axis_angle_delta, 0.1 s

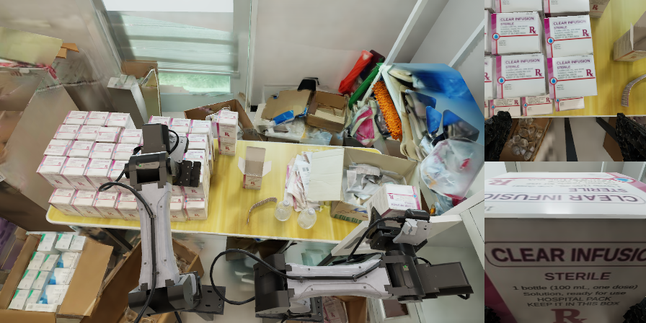R 186 -347 343, 98 -5 -17, -5 -100 1, 65. L 279 197 298, 48 -4 -88, -2 -100 3, 92. Camera -107 10 970, 55 2 -84, 7 -100 2

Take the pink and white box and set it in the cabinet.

right position: -3.0 -2.6 0.7; rotation: 0.02 -0.14 -0.99 9.1; gripper: 6.3
left position: -0.2 0.6 0.2; rotation: 0.68 0.22 0.70 2.8; gripper: 9.2
